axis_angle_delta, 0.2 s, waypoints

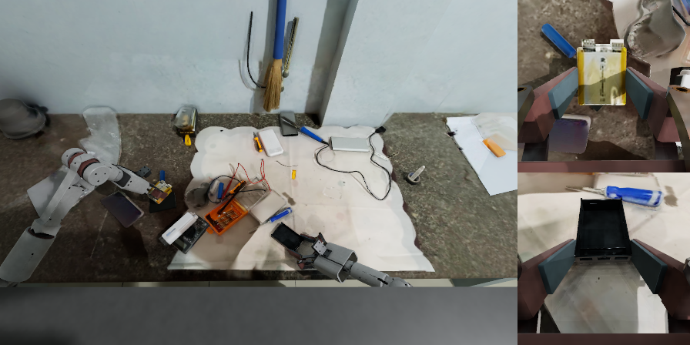R 363 -125 16, 51 57 -64, 75 -66 0, 59. L 525 341 77, 27 -18 -94, -55 -84 0, 51. Base. Head 0 56. Camera 116 1 806, 55 0 -83, 0 -100 0

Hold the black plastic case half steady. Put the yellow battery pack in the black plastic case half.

right position: 0.1 -0.1 0.1; rotation: 0.27 0.54 0.80 0.8; gripper: 1.7
left position: -0.2 0.2 0.8; rotation: 0.74 0.53 0.41 0.2; gripper: 0.9
base: 0.0 0.0 0.0
head: 0.0 -0.4
